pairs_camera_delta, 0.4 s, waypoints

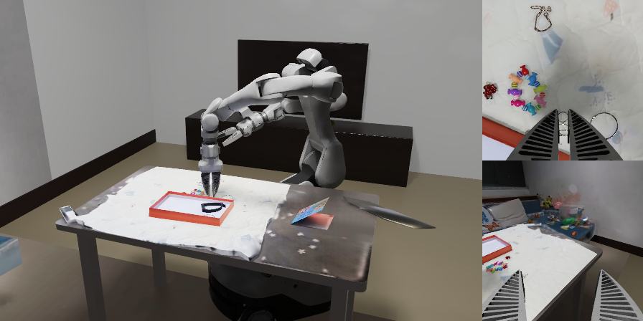R -105 -102 2181, -86 47 -20, -37 -31 88, 119. L -132 148 1909, 0 94 35, 98 -6 16, 15. Camera 808, 0 -94 -34

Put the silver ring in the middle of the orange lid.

L: position x=-11 y=-46 z=-48 rotation rx=-0.4 ry=+0.1 rz=-0.1 grip=-7
